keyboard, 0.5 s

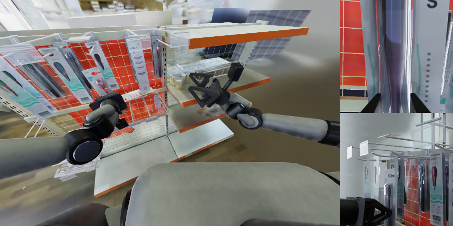R 76 173 314, -90 -41 15, 16 0 99, 89. L -252 259 341, -46 20 86, -87 10 -49, 19. Base. Camera 1244, 0 72 69, 100 0 0

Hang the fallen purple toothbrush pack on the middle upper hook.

L> a8 r40 w1 i1 e3 j8 x6
